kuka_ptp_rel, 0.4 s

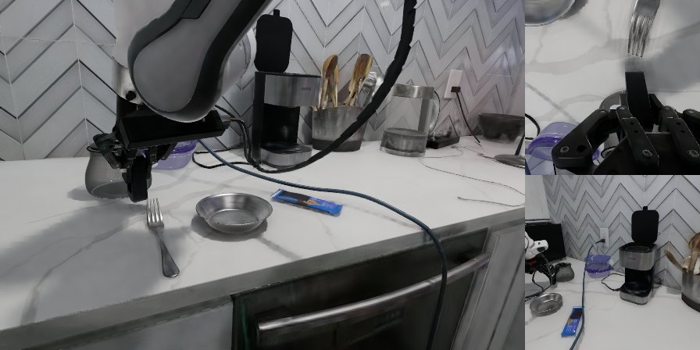R joints -3 9 22 -126 -29 159 36, 619 215 71, 45 3 -89, -13 99 -3, 27. Camera 49 325 262, 79 -53 -32, -54 -84 6

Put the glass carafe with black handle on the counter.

PTP_REL {A1 0.09, A2 0.58, A3 -0.26, A4 -0.04, A5 -0.15, A6 0.65, A7 -0.17}
GRIP(0.0)
